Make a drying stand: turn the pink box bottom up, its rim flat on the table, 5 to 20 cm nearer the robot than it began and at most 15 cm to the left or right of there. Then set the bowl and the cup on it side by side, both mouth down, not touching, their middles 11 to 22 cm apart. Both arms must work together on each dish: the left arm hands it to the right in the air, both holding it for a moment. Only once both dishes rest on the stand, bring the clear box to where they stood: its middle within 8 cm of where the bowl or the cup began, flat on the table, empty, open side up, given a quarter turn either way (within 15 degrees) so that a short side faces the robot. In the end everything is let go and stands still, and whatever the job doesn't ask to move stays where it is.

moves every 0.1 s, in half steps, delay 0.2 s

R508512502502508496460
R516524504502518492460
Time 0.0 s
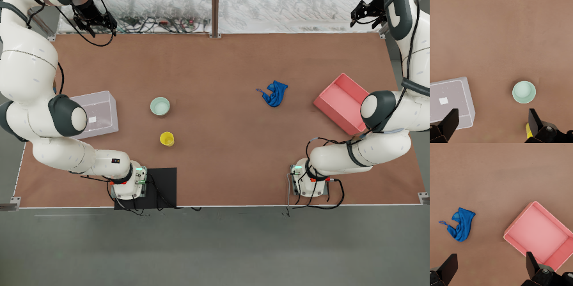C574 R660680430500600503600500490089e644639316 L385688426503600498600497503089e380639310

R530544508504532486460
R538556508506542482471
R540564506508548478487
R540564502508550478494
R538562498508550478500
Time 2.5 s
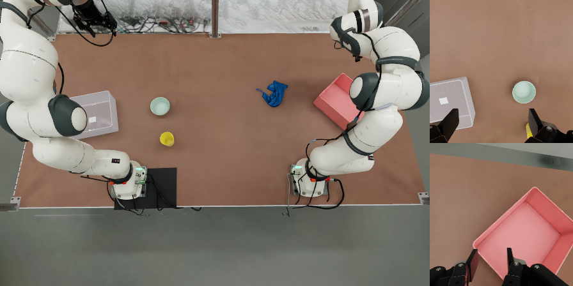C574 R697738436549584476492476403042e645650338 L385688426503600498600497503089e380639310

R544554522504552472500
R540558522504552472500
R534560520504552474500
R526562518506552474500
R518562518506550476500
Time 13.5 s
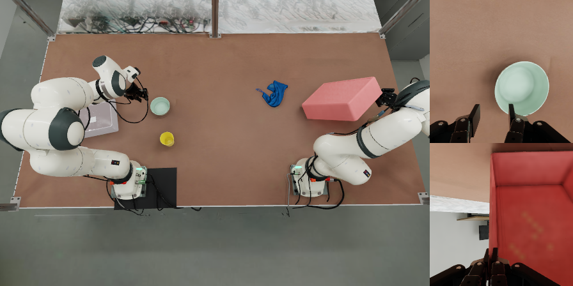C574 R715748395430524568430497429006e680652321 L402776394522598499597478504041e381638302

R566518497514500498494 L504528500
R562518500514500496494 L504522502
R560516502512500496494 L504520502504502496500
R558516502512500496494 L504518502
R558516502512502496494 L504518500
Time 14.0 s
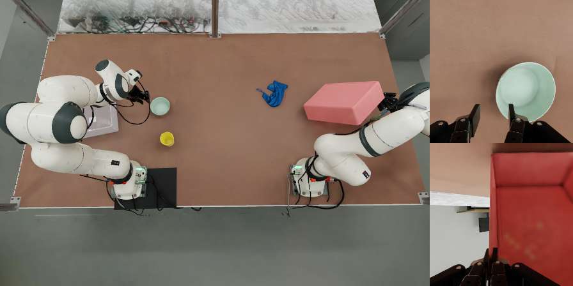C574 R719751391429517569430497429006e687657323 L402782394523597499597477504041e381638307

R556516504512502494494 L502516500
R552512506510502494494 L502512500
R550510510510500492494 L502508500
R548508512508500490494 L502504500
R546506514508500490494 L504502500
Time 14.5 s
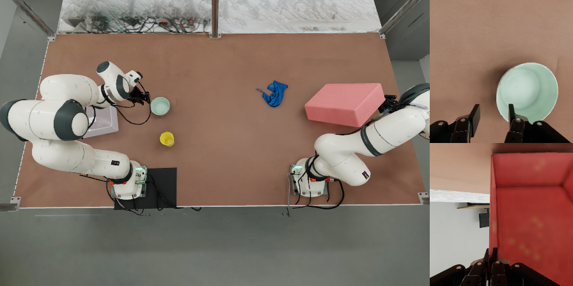C574 R720752390429513569430496429006e690660323 L402784394523597500597477503041e382639309

R546506514508500490494 L502502500
R544506512508502490494
R542506512508502490494
R536502512506502492494
R526496510506500494494
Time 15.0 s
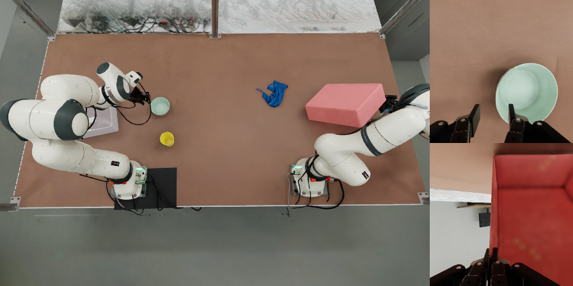C574 R722753390429513569430498429006e691661324 L402785394524597501597476503041e382639309

R514492510504500496494
R506490508
R498490504
R494490502
R492492502
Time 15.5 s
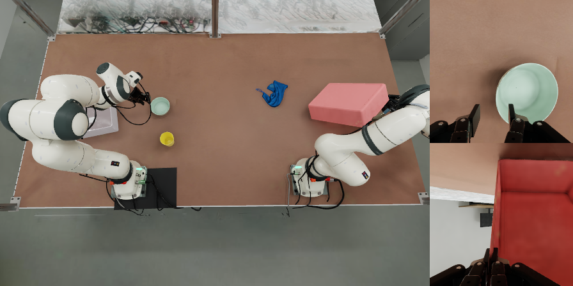C574 R727754391430514570430502429006e694664325 L402785394524597501597476502041e382639309

R490492502
R490492502
R490492500
R492494500
R492494500
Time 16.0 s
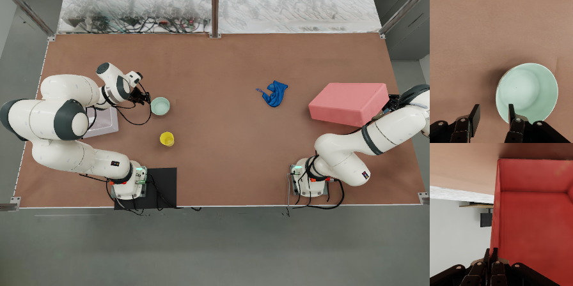C574 R727754391430514570430503429006e694664325 L402785394524597501597476502041e382639309

R492494498
R492494498
R494494498
R496494500
R498496500
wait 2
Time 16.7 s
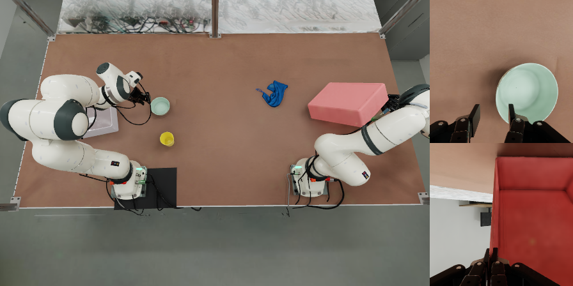C574 R726753391430513570430502429006e693663325 L402785394524597501597476502041e382639309

hold
hold
R502500502500500500536 L504514500
R502502502500500500536 L508530502
R510516494498502500536 L512548502
R518530486496504498523 L514566502
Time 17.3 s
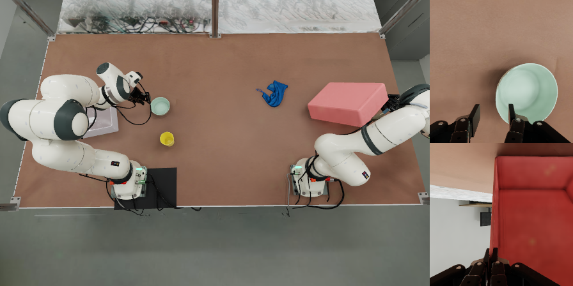C574 R726753391430513570430502429012e693663325 L402785394524597501597475503041e382639310

R532552470490504494510 L516570500
R542572458488504492500 L516568502
R538572456488502492500 L514552504
R538584452488498490500 L514544508
R540594450486494486500 L514538512
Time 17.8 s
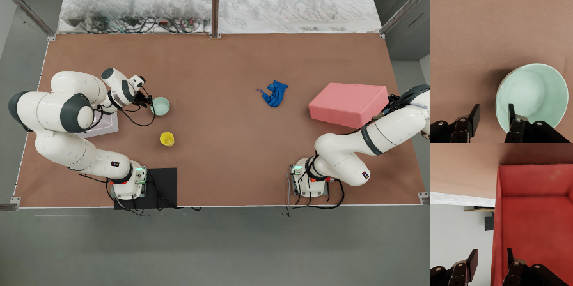C574 R730757389433518572427500432042e693664325 L404794393524597502597476503041e384641317

R536586456488492486500 L514532512
R536592456488490484500 L512528510
R538600454488488482500 L512524508
R532592458490488484500 L510518508
R532598456490488482500 L510514508
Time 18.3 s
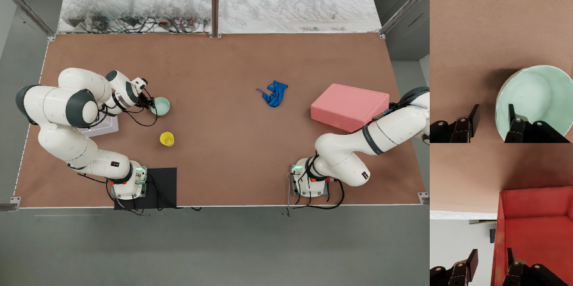C574 R736768383437527572424497435042e697667325 L405799393524597501597476503041e385643322

R532604454490488482500 L508512508
R528594458490488484500 L508510508
R526600458490488484500 L506510506498500498460
R526606458488486482500 L504510504498500500460
R522596462490486484500 L502506504500500500460
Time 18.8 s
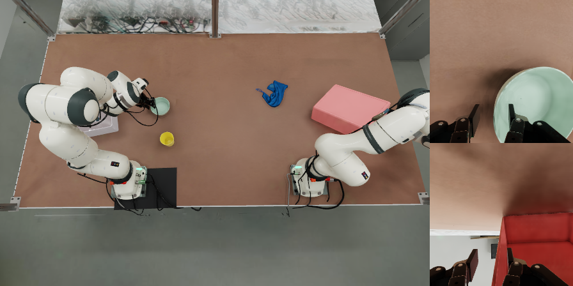C574 R742781378439537570424498435042e700672327 L406800394524597501597476503041e386644324

R520598462482486478500 L500502502500500500474
R520600462474486472500 L498498500500500500489
R516588464474486472500 L496490496
R508574472478484474500 L496490496
R504552470486484482500 L496464496
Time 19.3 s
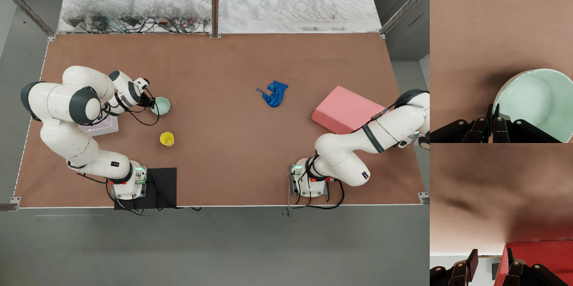C574 R747795373444552565423498436042e701676329 L407801395524597501597476502005e386644325

R506538462492486490500 L498436496
R510528456498486494500 L514412496500500496496
R516526450500488496500 L528392492498498492496
R518526452500488496500 L538384486498498488496
R520526452500486498500 L554396484498498488496
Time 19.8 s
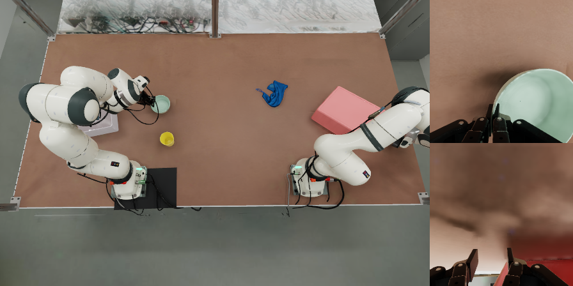C574 R750800370448561560424499435042e700676332 L408797397525597501597475502004e386643323

R522526454500484498500 L568412483498498488496
R524524454502484498500 L578430483496498488496
R522524456502484500500 L588440487496496486496
R520522456502484500500 L592446489496496484496
R518522456502484500500 L590448491496496484496
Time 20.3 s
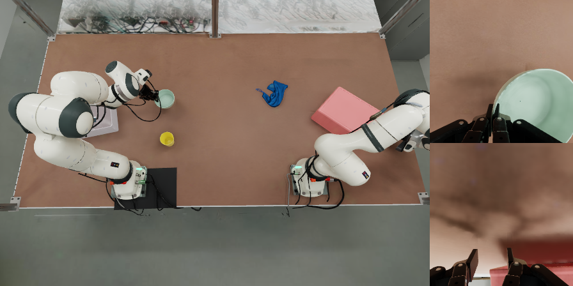C574 R754800365450562560423499436042e702677330 L418784398532595502595468500004e385640313

R512504462502484500540 L590446493496496482496
R506484470502484500540 L590446495496496482496
R500468474502484500540 L588446495496496484496
R498448478500484500529 L588448495496498484496
R496428480500486500516 L588450495496498484496
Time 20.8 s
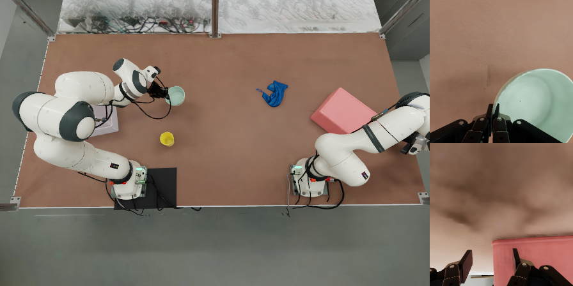C574 R759797361449562560423500436063e703677327 L437777399542591503591458501004e387640312

R496414480500488500500 L588452497494496484496
R494406482498490500500 L590454499494496484496
R490406482498490502500 L590456501494496484496
R488410482496490502500 L592460503494496484496
R478416484498488500500 L592462503494498484496
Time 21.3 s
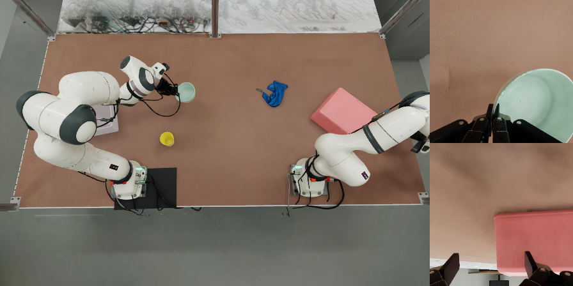C574 R760784360448561560425501434085e701672325 L452771400550587503587450500004e389640311

R472418486500486500500 L592462503494498484496
R468420486502486500500 L592464505494498484496
R452426492506480498500 L592462507494498484496
R438432494508476496500 L594462507494498482496
R428438497512474494500 L592462509494498484496
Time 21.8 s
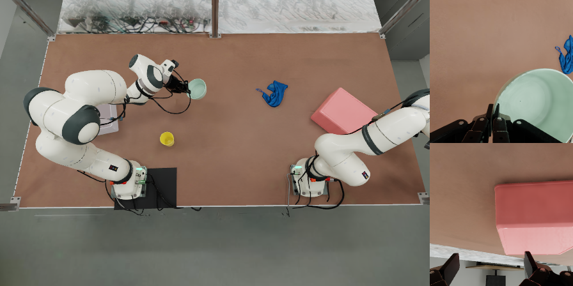C574 R759763360447560560427503432085e694663321 L471764401559581503581441500004e392641313

R414452501514472492500 L592462509496500484496
R406464503516470492500 L592462511496500484496
R402474501518470492500 L590462511496500484496
R398482503518470490500 L590462511498500484496
R394488503518468490500 L592462513498500484496
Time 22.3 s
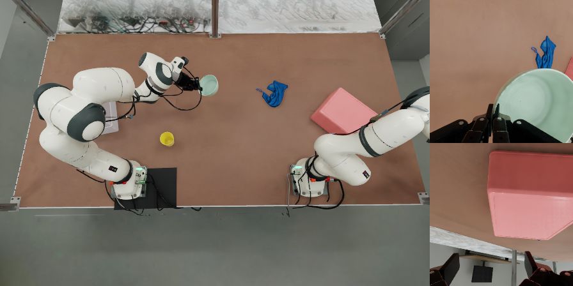C574 R748751363442557558435510425085e686654318 L488758402567574503574433501004e395643317

R398492505518470488500 L588464513498500484496
R400494507518470488500 L584466515500500486496
R402496509518472486500 L578468515502500486496
R406496507518472486500 L572470515502500488496
R406496509518472484500 L564470515502500490496
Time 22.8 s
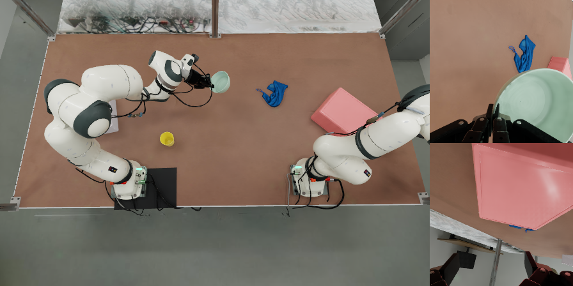C574 R730746366435551556446520418085e677648314 L504752403574567502567426502004e399645321

R406494509518472484500 L558472514502500490496
R410496509518472484500 L554472514502498490496
R408494509518472484500 L550474512502498492496
R408494509518472484500 L546476510502500492496
R412496507518474484500 L542476510502500492496
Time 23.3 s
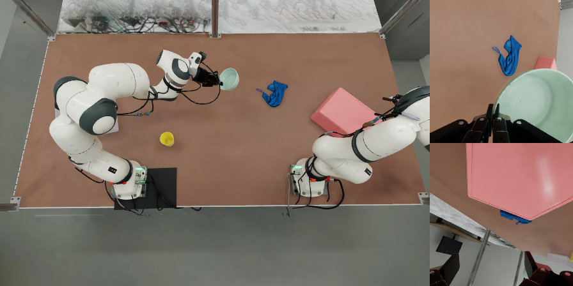C574 R714743370430548553457530415085e669643310 L515748404578563502563422502004e402647324

R412494507518474482500 L538478510502500494496
R412494507520474482500 L536478512502498494496
R414494507520474482500 L534480510
R414494509520474482500 L530480508
R414494509520472482500 L528480508
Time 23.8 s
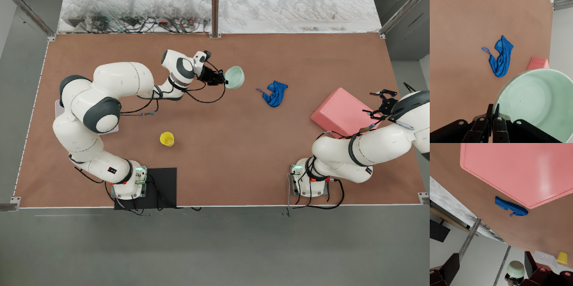C574 R694740375424544548470542414085e660639303 L523746405581559502559419502004e405649327

R418494509520474482500 L526480508
R418492511520474482500 L522482508
R418492513522474482500 L518484506
R420492513522476484500 L514484506
R420490517522476484500 L510486506
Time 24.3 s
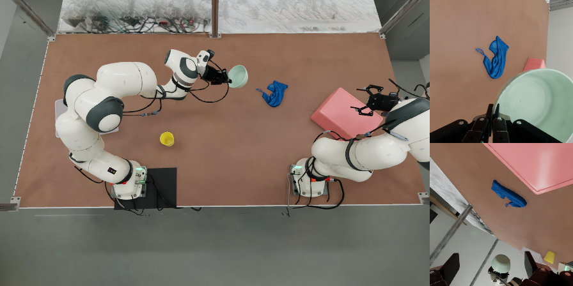C574 R677737379420543542484552416085e653637296 L527745406581558502558419501004e406650328

R418488521524476484500 L508486504
R422488525524478486500 L504488504
R420486527526478486500 L504488504
R420486527526478486500 L504488504
R422486525526480486500 L504488504
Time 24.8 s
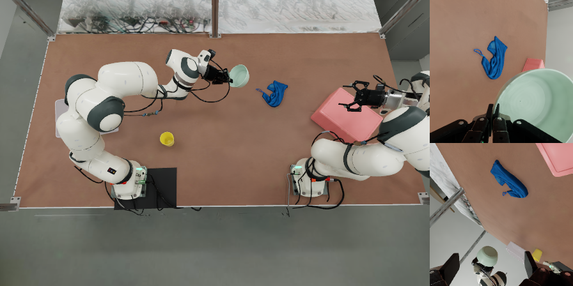C574 R659735382416543534498560420085e648637290 L528744406582558502558418501004e407651329

R422486527526480486500 L502490502
R420486527526480486500 L500494500
R422486527526480486500 L496498500
R422486527526478486500 L496498498
R420484529528478488500 L496500498
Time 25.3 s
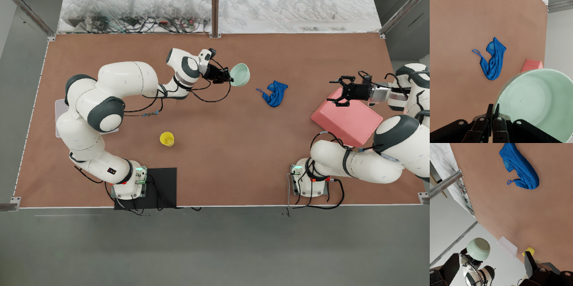C574 R642732386414543528510568428085e644637286 L529743407582558503558418502004e407651328

R422484529526478488500 L496498498
R422486529526478488500 L496498498
R420486531528478488500 L496498498
R422486531528478488500 L496498498
R420484531528478488500 L496498498
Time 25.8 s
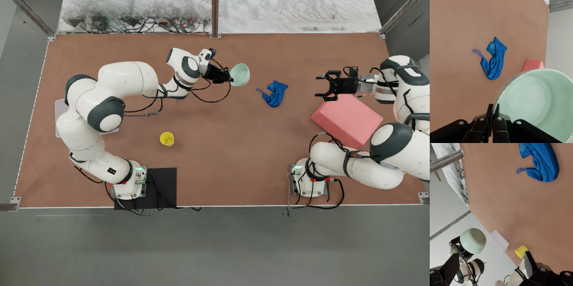C574 R626729389412543522522575438085e642637283 L529743407581558503558419502004e407651328

R420484531528478488500 L496498498
R422482533528478490500 L496498498
R420480535528478490500 L496498498
R420478539528476490500 L496498498
R420478541528476490500 L496498498
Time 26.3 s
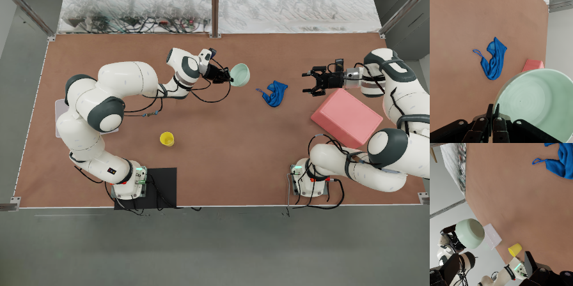C574 R609727393412545515532580450085e641637282 L529743407581558503558419502004e407651328

R418478545528476490500 L498498498
R416480547528476490500 L498498498
R418482547528476492500 L498498496
R416486549526476492500 L498500496
R414488553526474492500 L498502496
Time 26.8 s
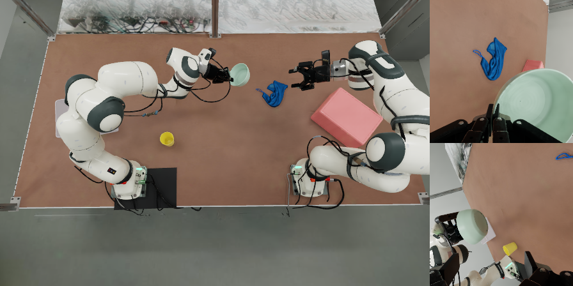C574 R592723396412547510541584464085e640637283 L529743407581558503558419502004e407651328

R414492555526474494500 L498502496
R410492559526474494500 L498502496
R406494559526472494500
R408496559524474494500
R404504555524472496500
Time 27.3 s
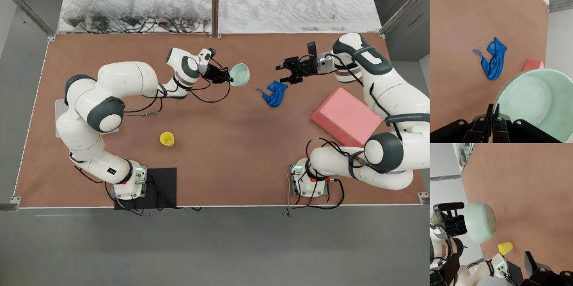C574 R577719399414551505549585479085e639637286 L529743407581558503558419502004e407651328

R400514553524472496500
R402520549524474498500
R404532545520480500500
R412538539514486502500
R424538535512490502500
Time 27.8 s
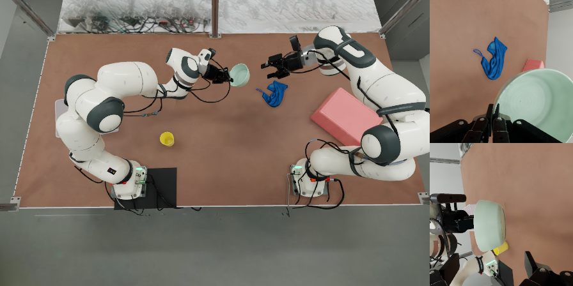C574 R560720402416554499554584494085e637636294 L528743406581558503558419502004e407651328

R436534533510492502500
R450524532510492502500
R458520532510492504500
R460516532510492504500
R462516532510494504500
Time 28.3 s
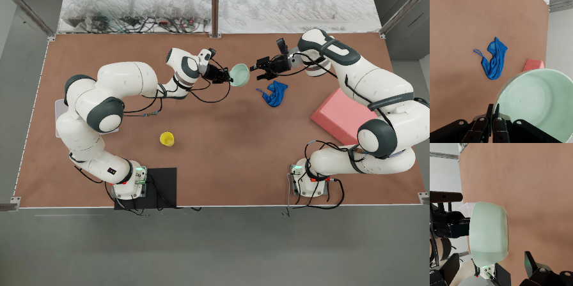C574 R549725403416555498555584497085e635637301 L528743406581558503558419502004e407651328

R462516530508494504500
R464516530508494502500
R464516528508492502500
R464514530510494504500
R466512530510494504500
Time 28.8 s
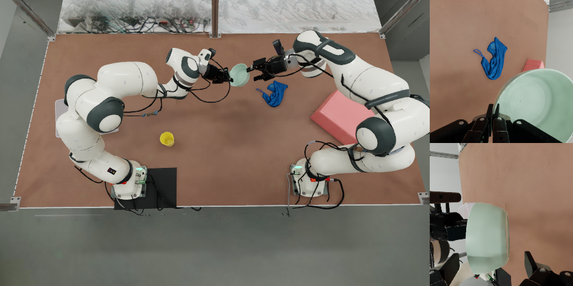C574 R546728403416555498555584497085e634637303 L528743406581558503558419502004e407651328

R472510530510494504500
R476508528508492504500
R480506528508492504500
R480504528510492504500
R480504528510492504500
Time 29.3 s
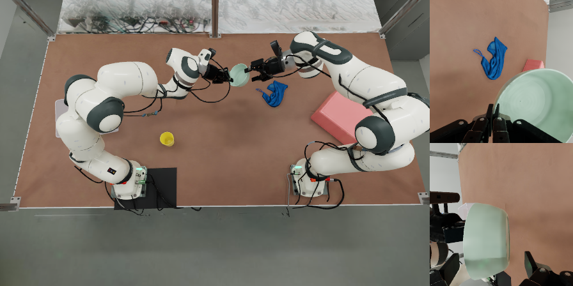C574 R544729403416555498555584497085e634637304 L528743406581558503558419502004e407651328

R480504528510494504500
R482506524506494504500
R488508518
R494508512
R500502506
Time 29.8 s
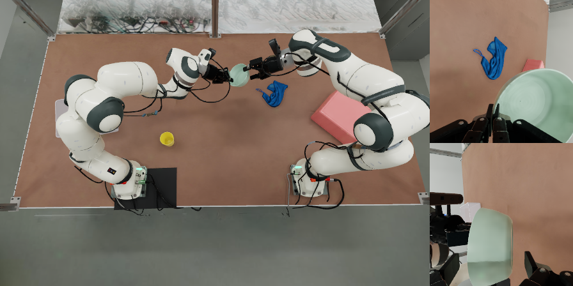C574 R542729406416554498554584501085e633638307 L528743406581558503558419502004e407651328

hold
R504494496
R506494494
R506494492
R506494492
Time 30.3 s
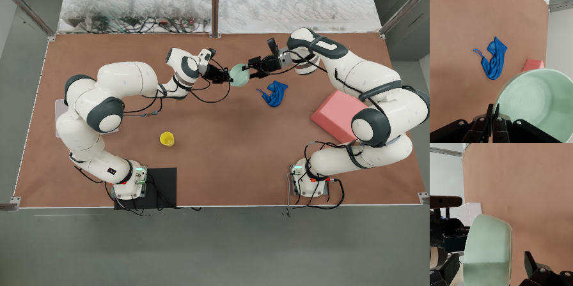C574 R541730408415553497553585502085e633638311 L528743406581558503558419502004e407651328

R504494492
R504494492
R504496490
R504498490
R504500490
R502502492
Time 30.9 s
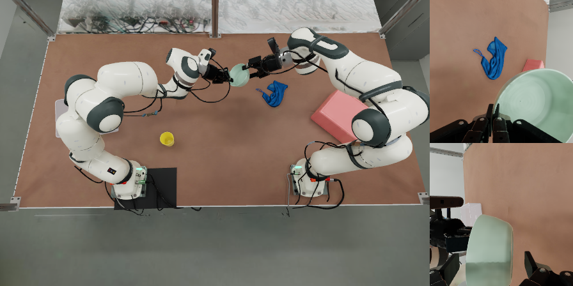C574 R541729408415553497553585502085e633638310 L528743406581558503558419502004e407651328

R502500496
hold
hold
hold
hold
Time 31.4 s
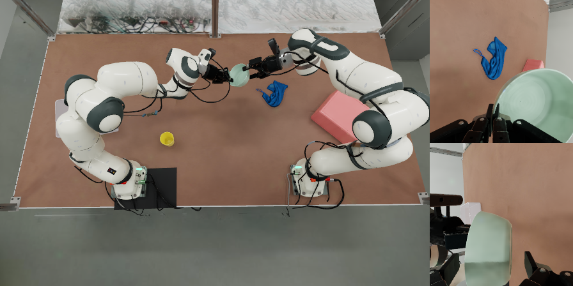C574 R542730407415553497553585502085e633638309 L528743406581558503558419502004e407651328

R498500500500500500460
R498500500500500500460
R498500502500502500460
R498500502500500500460
R500504500500500498460
R500504502500500498460
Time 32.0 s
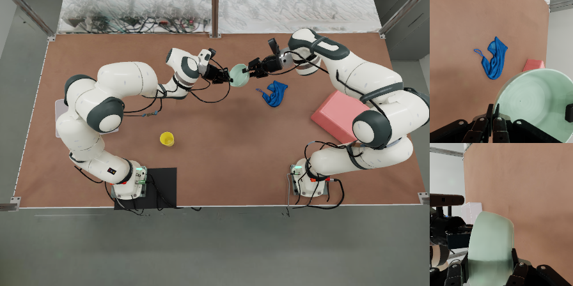C574 R541729407415553497553585502052e633638309 L528743406581559503558419502004e407651328

R500504502500500498460
hold
hold
hold
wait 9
L502498502500500498530
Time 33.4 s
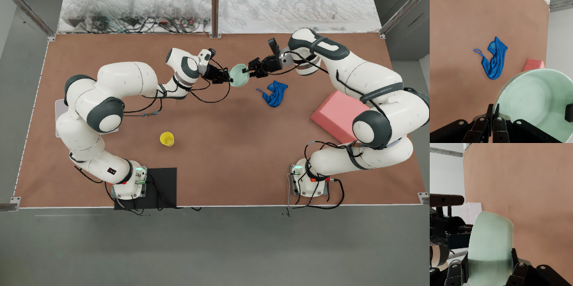C574 R541729407415553497553585502052e633638309 L528743406581559503558419502004e407651328

L502498502500500498530
L502498502500500498530
L500502500500502498519
L496510496498502500507
L496512496
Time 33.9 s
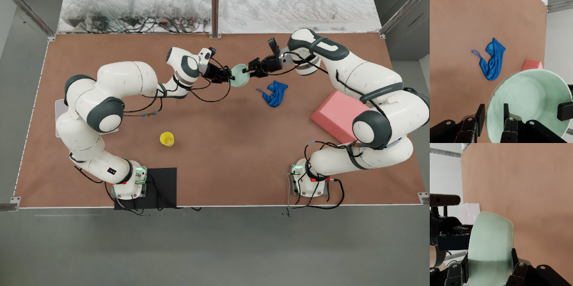C574 R542730407416554498554584502052e633638309 L529742407582558503558418502028e407651328

L494512498
L494512500
R498496500 L494512500
R498496500 L496508500
R498496500 L498506502
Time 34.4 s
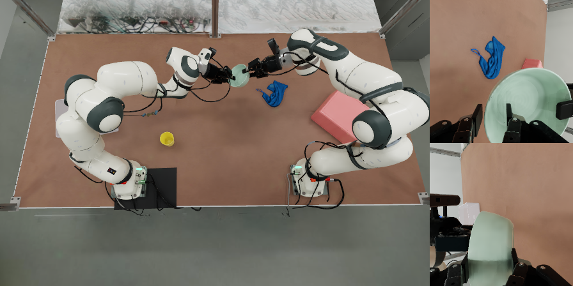C574 R542730407416554497554584502052e633638309 L529742406582558502558418502034e407651328

R498496500
R498496500 L484490500
R498496500 L466476500
R516498500498502496490 L450464498
R534500500494504488490 L438454494
R564504501490506476490 L428450481
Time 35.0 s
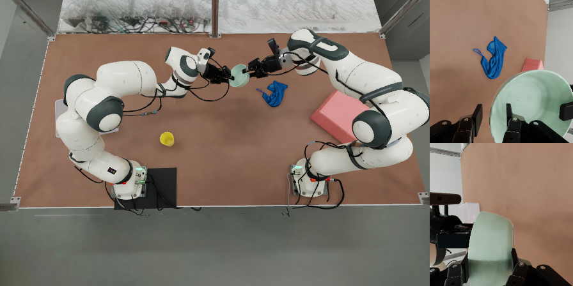C574 R542730407416554497554584502052e633638309 L527742407582557502557418503034e406650328

R590506501488508466490 L424452471
R604500501488510462490 L422464457504500510500
R610494499488510460490 L422474447504500514500
R610494495486510460490 L426488437502500520500
R610494493486510460490 L429498431500500526500
